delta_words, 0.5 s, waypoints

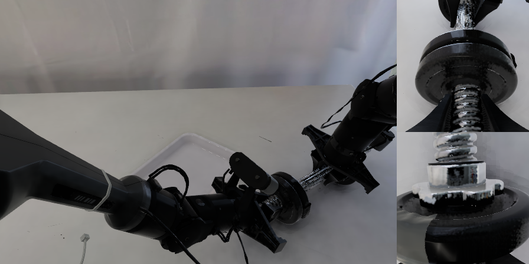R 256 427 396, -3 97 24, 51 22 -83, 25. L 118 413 307, 75 49 45, 53 -3 -85, 25. Camera 462, -2 61 79, 100 4 0

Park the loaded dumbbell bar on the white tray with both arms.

R left 9 up 29 away 9 tipaway 2 close 25 L left 2 up 36 away 3 tipaway 2 tipright 1 close 25
